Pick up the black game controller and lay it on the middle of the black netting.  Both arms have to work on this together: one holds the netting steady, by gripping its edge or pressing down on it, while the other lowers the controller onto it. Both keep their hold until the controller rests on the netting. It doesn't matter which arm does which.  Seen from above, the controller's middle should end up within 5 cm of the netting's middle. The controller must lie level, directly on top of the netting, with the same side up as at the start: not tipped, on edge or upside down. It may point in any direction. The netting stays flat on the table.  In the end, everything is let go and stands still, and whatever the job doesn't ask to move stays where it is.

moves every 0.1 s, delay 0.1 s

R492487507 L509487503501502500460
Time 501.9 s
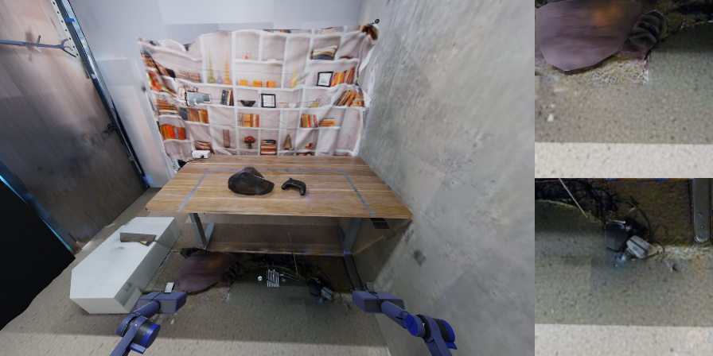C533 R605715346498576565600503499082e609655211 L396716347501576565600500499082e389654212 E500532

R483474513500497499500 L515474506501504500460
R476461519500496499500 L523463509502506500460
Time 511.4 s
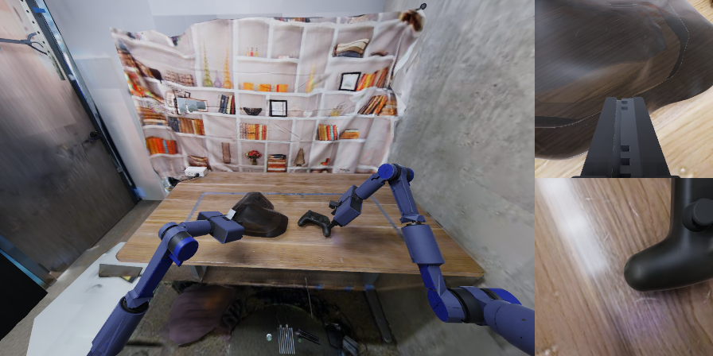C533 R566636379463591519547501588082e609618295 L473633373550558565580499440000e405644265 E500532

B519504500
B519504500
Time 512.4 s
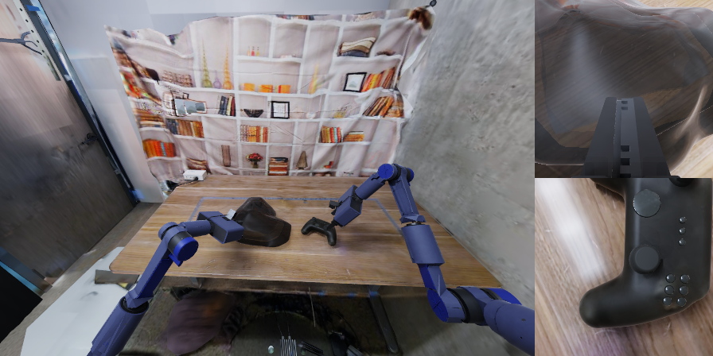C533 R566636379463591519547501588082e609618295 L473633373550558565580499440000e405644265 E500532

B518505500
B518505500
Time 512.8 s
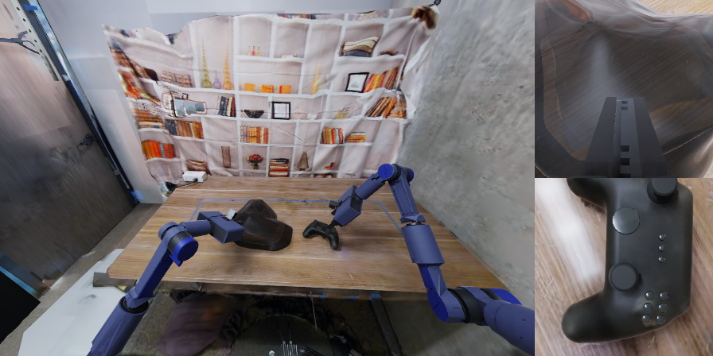C533 R566636379463591519547501588082e609618295 L473633373550558565580499440000e405644265 E500532

B519504500
B518504500
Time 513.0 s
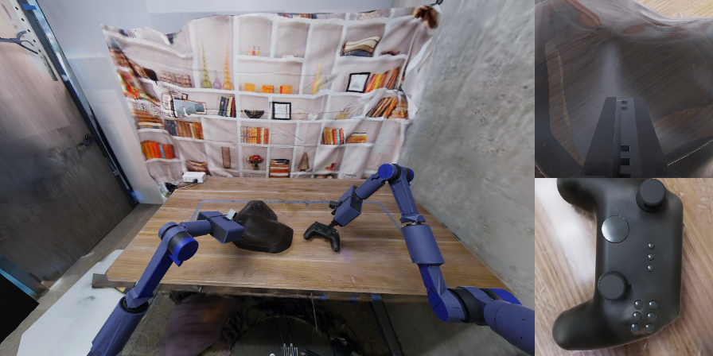C533 R566636379463591519547501588082e609618295 L473633373550558565580499440000e405644265 E500532

B513504500
B508503500
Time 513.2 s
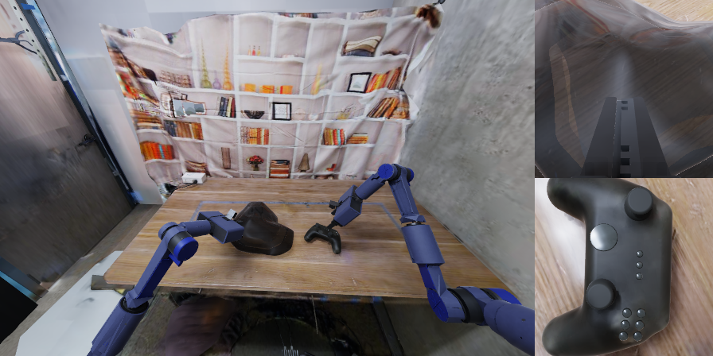C533 R566636379463591519547501588082e609618295 L473633373550558565580499440000e405644264 E500532

hold
hold
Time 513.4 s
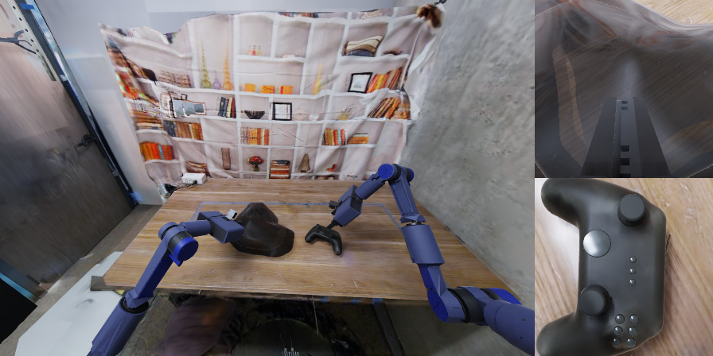C533 R566636379463591519547501588082e609618295 L473633373550558565580499440000e405644265 E500532

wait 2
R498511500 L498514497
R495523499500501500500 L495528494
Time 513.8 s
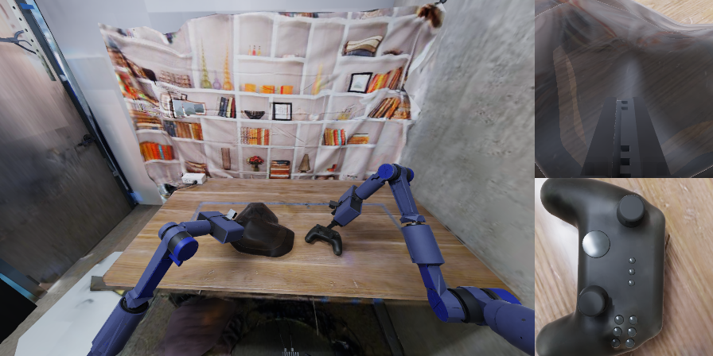C533 R566637379463591519547500588082e609618294 L473633373550557565580499440000e404644264 E500532

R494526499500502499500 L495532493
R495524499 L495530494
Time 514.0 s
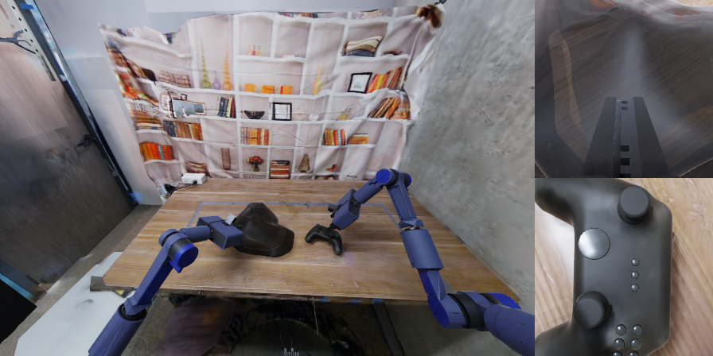C533 R566642379464591520548500588082e609621293 L472639372550558565580499440000e403646260 E500532

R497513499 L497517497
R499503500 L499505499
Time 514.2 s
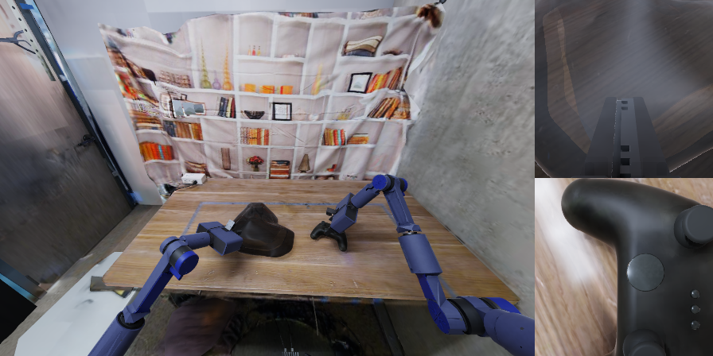C533 R565647379465592520548500588082e609622291 L471645371550558565580499440000e402648256 E500532

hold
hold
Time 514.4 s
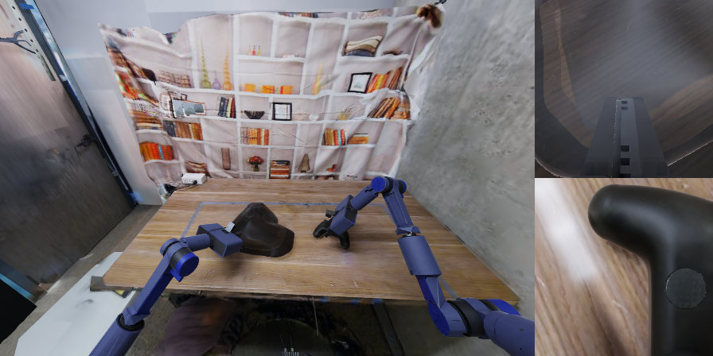C533 R565648379465592519548500588082e608623291 L471646370549558564580499440000e402648256 E500532

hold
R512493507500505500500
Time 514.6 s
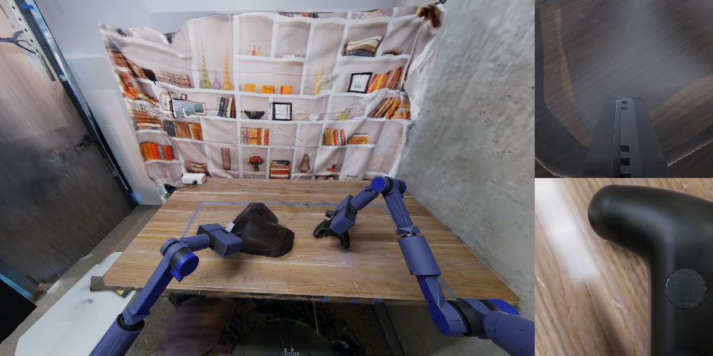C533 R565648379465592519548500588082e608623291 L471646370549558564580499440000e402648256 E500532

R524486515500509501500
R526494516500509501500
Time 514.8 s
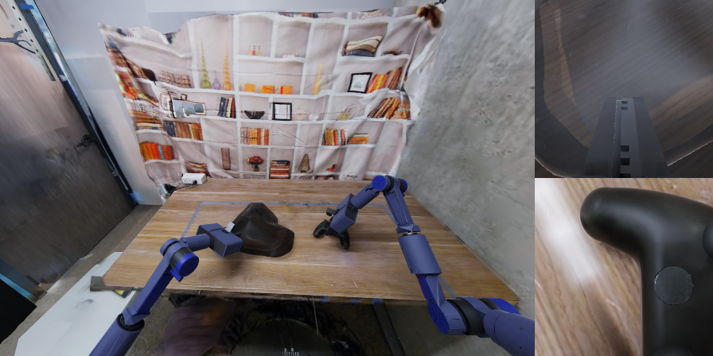C533 R567646380465591521552500586082e609622291 L471646370549558564580499440000e402648256 E500532

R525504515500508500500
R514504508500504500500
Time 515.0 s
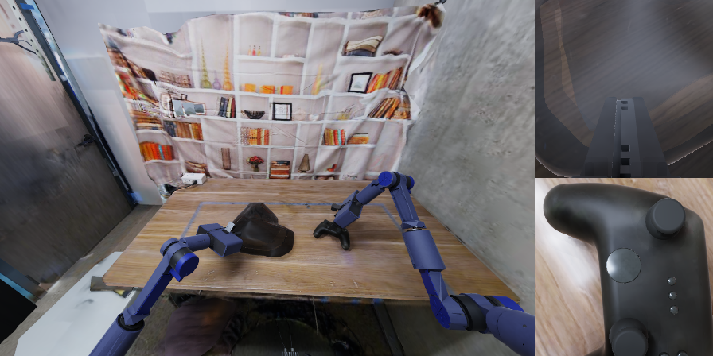C533 R572644384466591523557500582082e610620293 L471646370549558564580499440000e402648256 E500532

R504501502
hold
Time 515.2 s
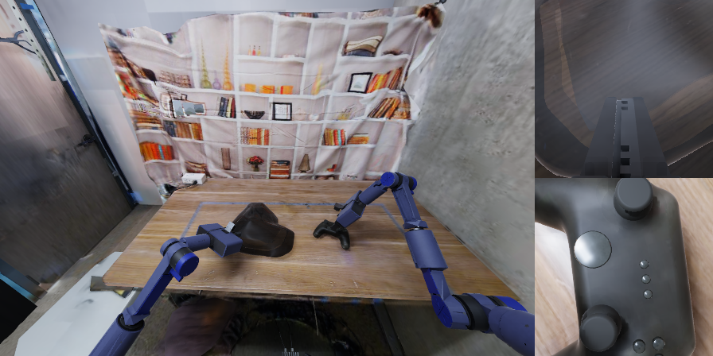C533 R575645386467591524559501580082e611620293 L471646370549558564580499440000e402648256 E500532

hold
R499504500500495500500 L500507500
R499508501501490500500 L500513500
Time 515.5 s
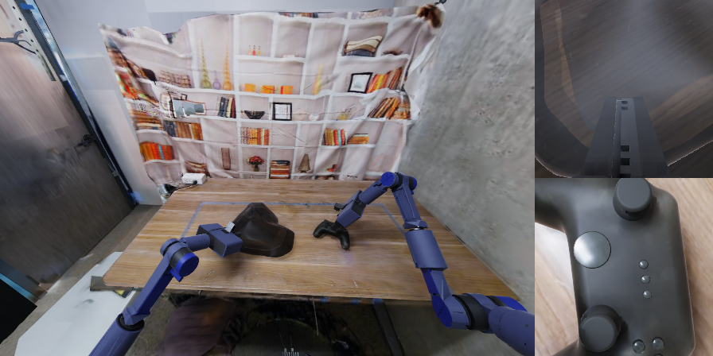C533 R575646386466591523558501581082e611620293 L471646371550558565580499440000e402648255 E500532

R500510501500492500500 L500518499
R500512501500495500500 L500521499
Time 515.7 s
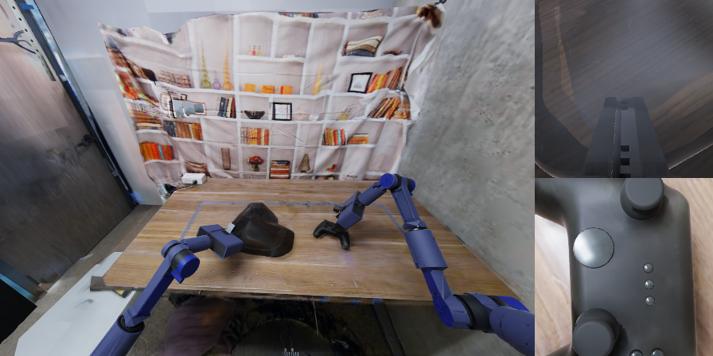C533 R575648385465591521552501585082e612620293 L471649371550558565580499440000e401648254 E500532

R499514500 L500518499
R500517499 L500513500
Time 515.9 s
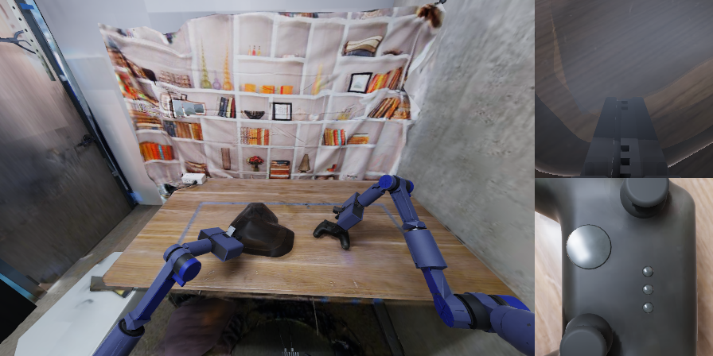C533 R574650386464591521550500587082e612620293 L471653371550558565580499440000e401649252 E500532

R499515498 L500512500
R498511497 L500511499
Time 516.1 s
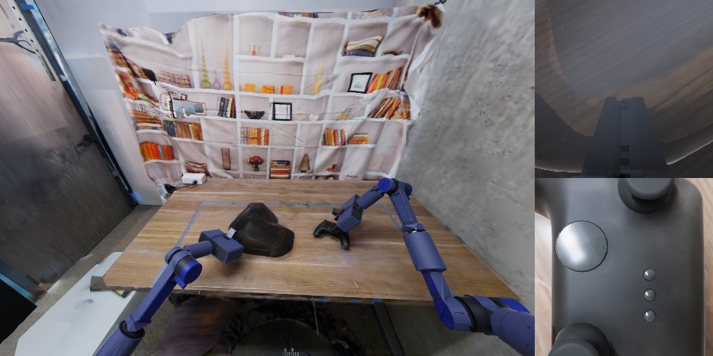C533 R574653386464591521549500587082e612621292 L471656371550558565580499440000e401649251 E500532

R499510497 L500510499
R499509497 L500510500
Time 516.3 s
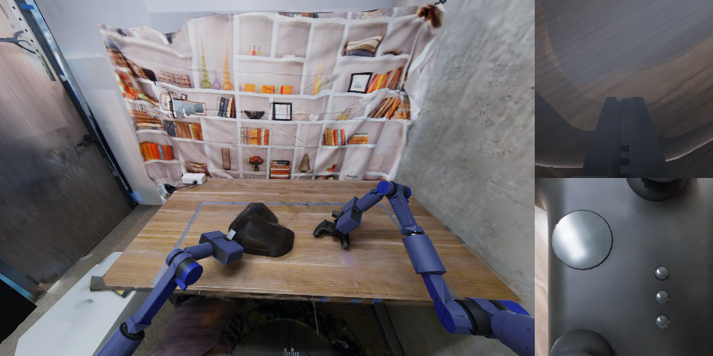C533 R574656385464591520550500587082e612622291 L471657371550557565580499440000e401650250 E500532

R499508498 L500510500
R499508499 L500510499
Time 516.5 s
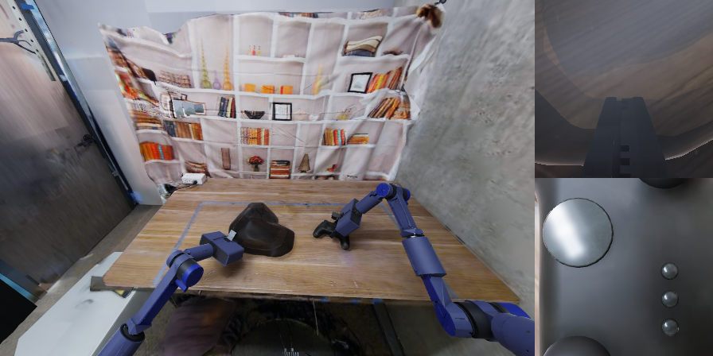C533 R574658385464591520550500587082e612623290 L471659371550557566580499440000e401650250 E500532

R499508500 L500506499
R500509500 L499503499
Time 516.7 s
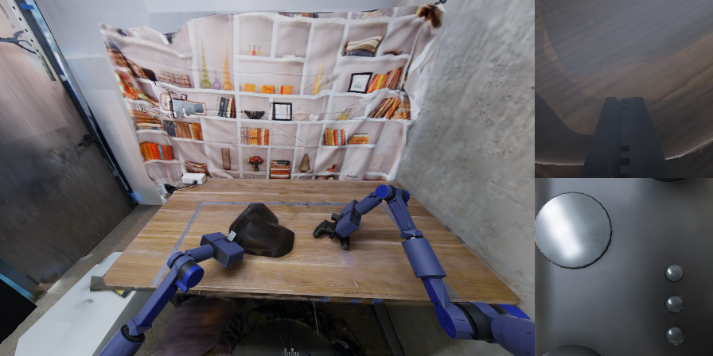C533 R574659385464591521550500587082e612624289 L471660372550556566580499440000e401650249 E500532

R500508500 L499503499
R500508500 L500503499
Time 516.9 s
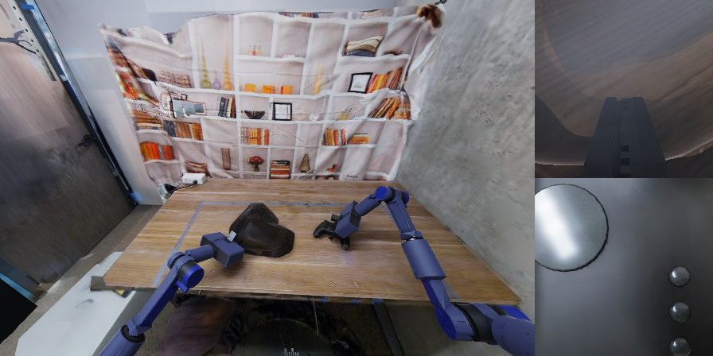C533 R574661385464591521549500587082e612624289 L471660372550556566580499440000e401650249 E500532

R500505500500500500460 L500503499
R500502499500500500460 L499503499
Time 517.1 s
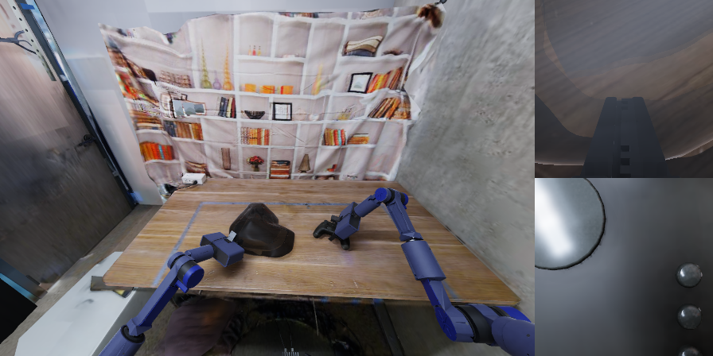C533 R574662385464591521550500587081e612625288 L471660372550556566580499440000e401650249 E500532

R500500500500500500460 L499503499
R501500500500500500460 L499503499
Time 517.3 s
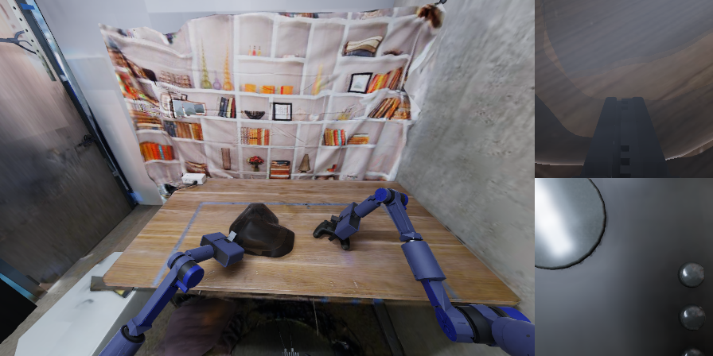C533 R574662385464591521550500587081e612625288 L471660372550556566580499440000e401650249 E500532

R500500500500500500460 L499503499
R500500500 L500503499
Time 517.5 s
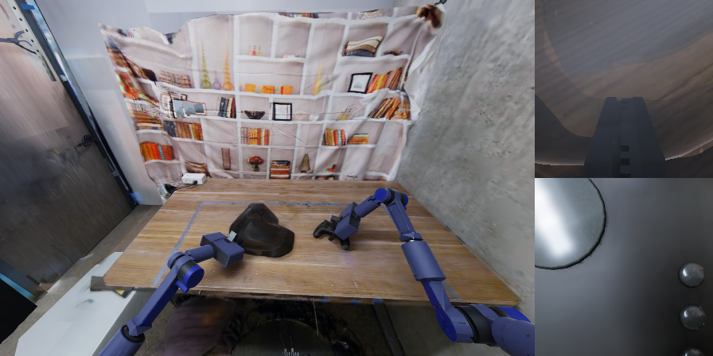C533 R574662385464591521550500587081e612625288 L471660372550556566580499440000e401650249 E500532

L500502499
R500493500 L499503499
R500487500 L499503499
R499474500 L500502499
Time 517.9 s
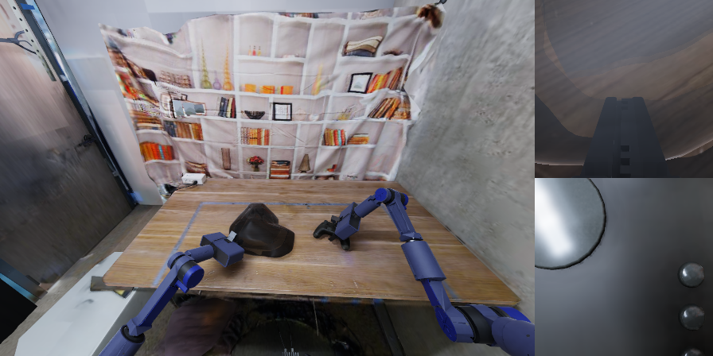C533 R574662385464591520549500587081e612625289 L471660372550556566580499440000e401650249 E500532

R498463500 L500503499
R496457501 L499503499
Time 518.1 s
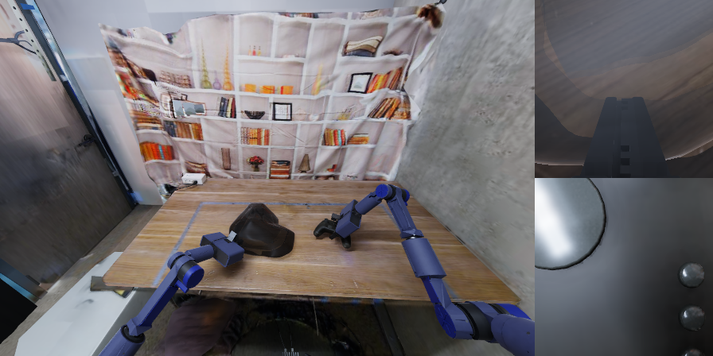C533 R574656384464591520549500587081e612623290 L471660372550556566580499440000e401650249 E500532

R494456501 L499503499
R492464501 L499503499
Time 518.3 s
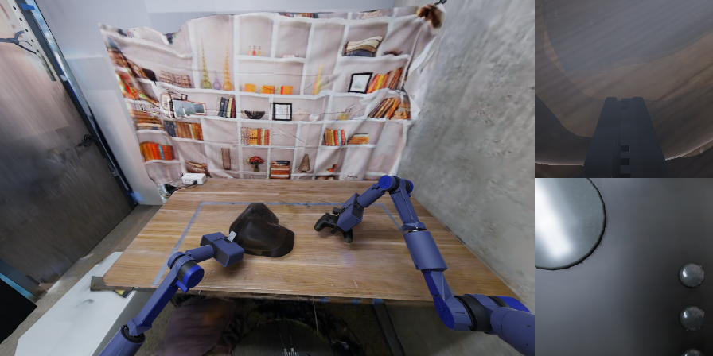C533 R573647384465591520549500587081e612620293 L471660372550556566580499440000e401650249 E500532

R491471501 L499503499
R495485501 L500503499
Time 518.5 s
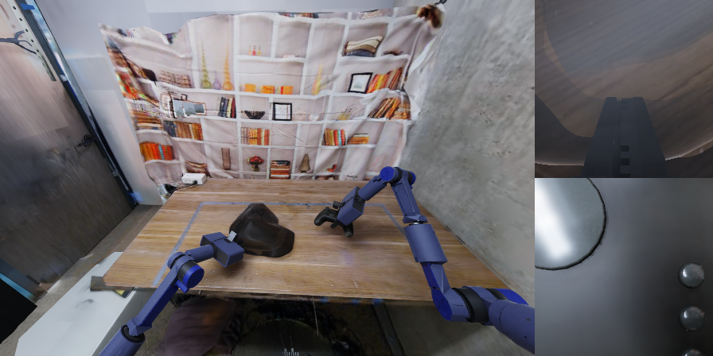C533 R572640384464591520550500587081e611617295 L471660372550556566580499440000e401650249 E500532

R499496501 L500503499
L499503499
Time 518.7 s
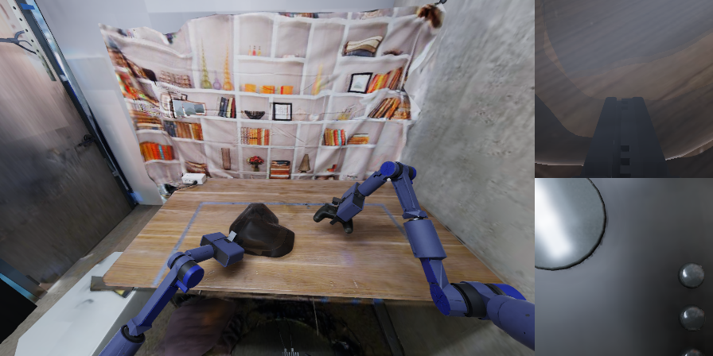C533 R571636385464591521549500587081e611615297 L471660372550556566580499440000e401650249 E500532

L499503499
L500503499
L499503499
L499503499
L499503499
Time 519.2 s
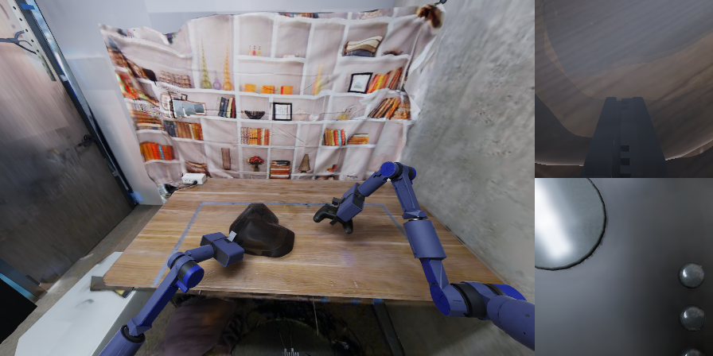C533 R571637385464591520550500587081e611615297 L471660372550556566580499440000e401650249 E500532

L500502499
L500503499
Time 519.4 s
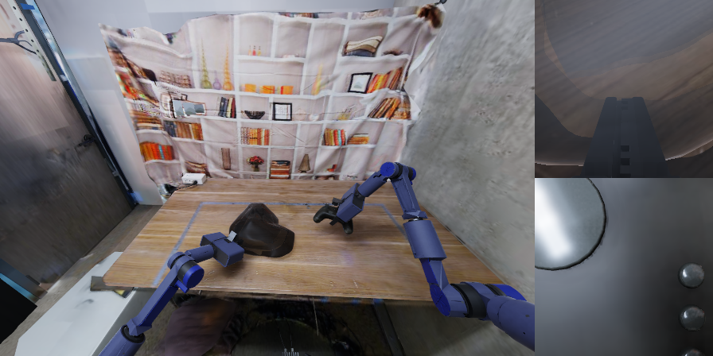C533 R571637385464591520550500587081e610615297 L471660372550556566580499440000e401650249 E500532

L499503499
R484500501500502500490 L499503499
R468500502499503499490 L499503499
R451499502500504499490 L499503499
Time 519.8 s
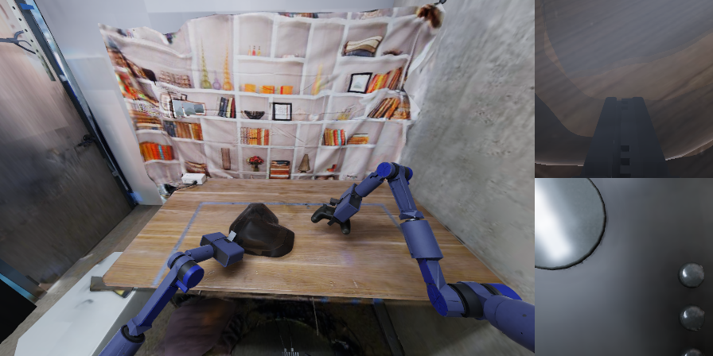C533 R567637385465592520552501586081e607615297 L471660372550556566580499440000e401650249 E500532

R441499503500505500490 L500503499
R438499504500505500490 L500503499
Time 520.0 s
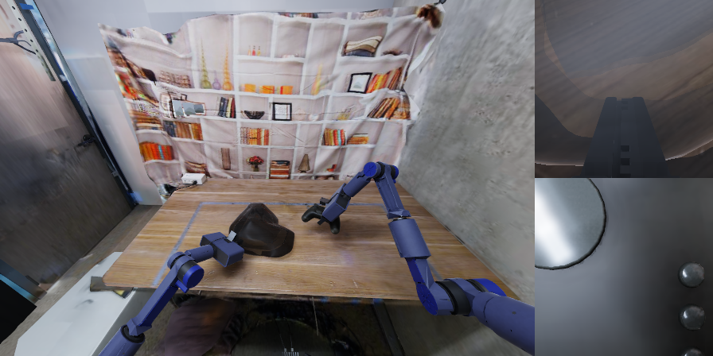C533 R555637385467592522555500584081e600614298 L471660372550556566580499440000e401650249 E500532

R437498504500505500490 L499503499
R438499504500505500490 L499503499
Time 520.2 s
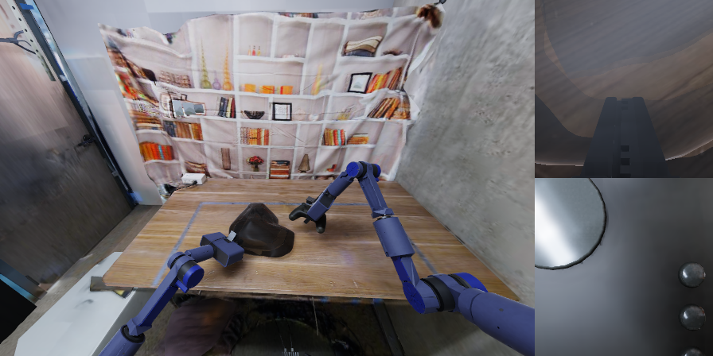C533 R542637387468592523559501581081e592612299 L471660372550556566580499440000e401650249 E500532

R436498503500505500490 L500503499
R437498503500505500490 L500503499
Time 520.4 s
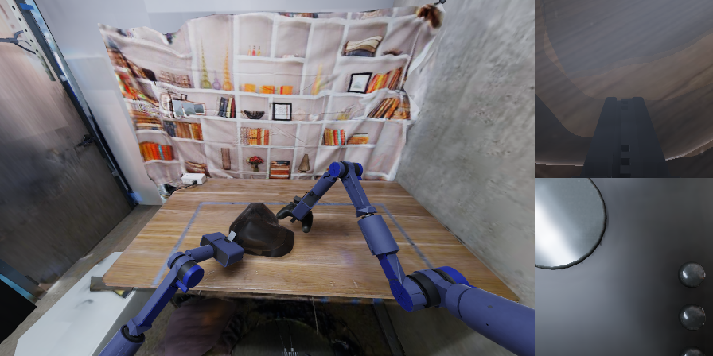C533 R529637388469592524562501578081e583609299 L471660372550556566580499440000e401650249 E500532

R437499503500505500490 L499503499
R438503503500506500490 L499503499
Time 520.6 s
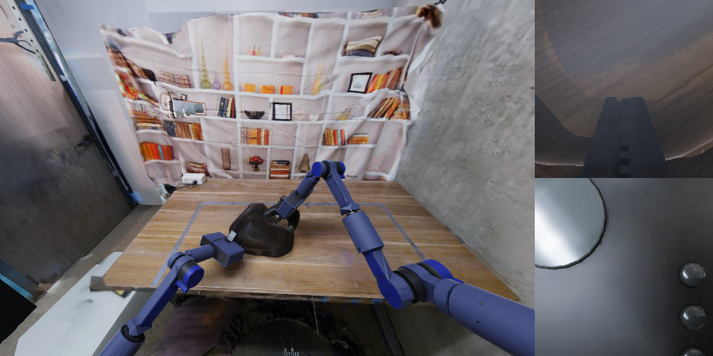C533 R515637389470592525566501575081e574605299 L471660372550556566580499440000e401650249 E500532

R438507502500506500490 L500502499
R458528501 L499502499
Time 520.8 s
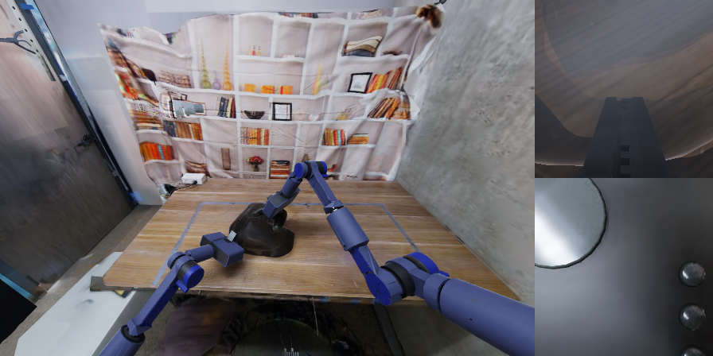C533 R502638390471592527569501572081e566599299 L471660372550556566580499440000e401650249 E500532

R473547499 L499503499
R489543501 L500503499
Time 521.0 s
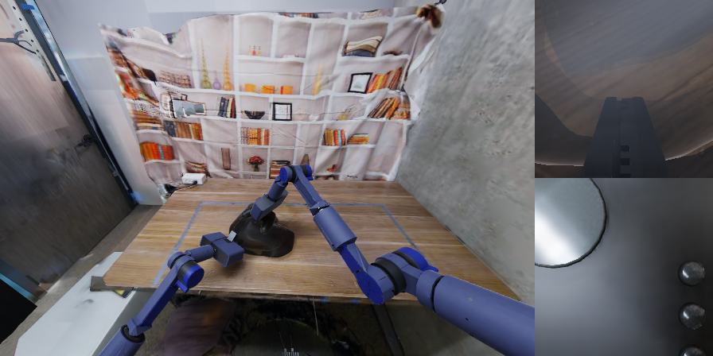C533 R493644390471591528570500571081e560596298 L471660372550556566580499440000e401650249 E500532

R498534499 L499503499
R500521500 L499503499
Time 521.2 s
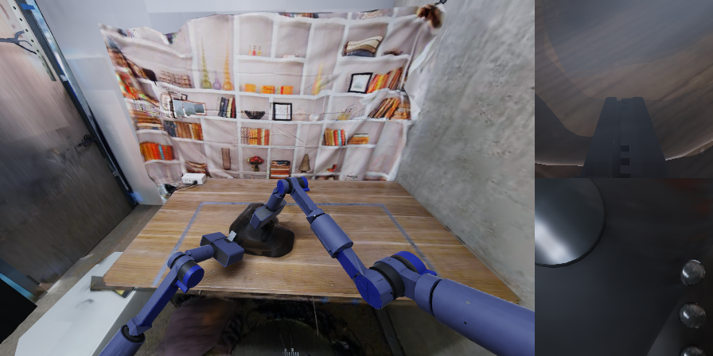C533 R492655390472592527571501571081e560598297 L471660372550556566580499440000e401650249 E500532

R500513499 L500503499
R500508500 L499503499
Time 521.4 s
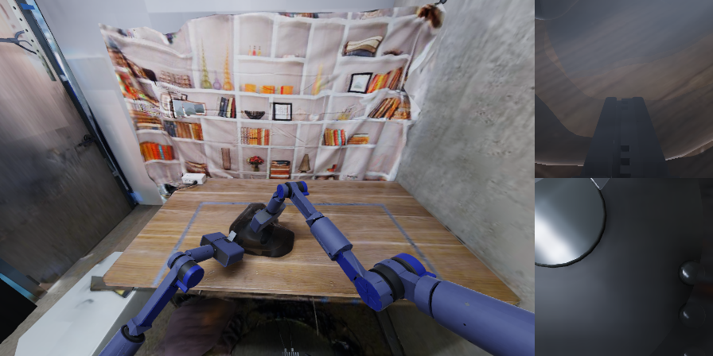C533 R492658390472592527571501571081e560599296 L471660372550556566580499440000e401650249 E500532

R500507500 L499503499
R500506500 L500503499
